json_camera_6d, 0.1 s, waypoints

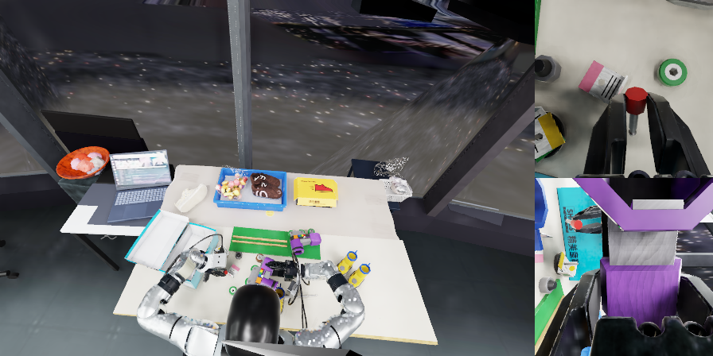R 2 330 858, -100 -6 3, 2 -68 -73, 51. L -171 374 929, 58 56 60, -5 75 -65, 15. Camera 1019, 3 -67 -74
{"right": {"position": [0.002, 0.330, 0.858], "rotation": [-0.065, 0.732, -0.678, 0.022, -0.678, -0.735], "gripper": 0.051}, "left": {"position": [-0.171, 0.374, 0.929], "rotation": [0.814, -0.348, -0.465, -0.051, 0.754, -0.655], "gripper": 0.015}}

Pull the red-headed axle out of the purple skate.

{"right": {"position": [0.002, 0.331, 0.858], "rotation": [-0.065, 0.733, -0.678, 0.022, -0.678, -0.735], "gripper": 0.010}, "left": {"position": [-0.193, 0.397, 0.945], "rotation": [0.940, -0.207, -0.270, -0.028, 0.743, -0.669], "gripper": 0.009}}
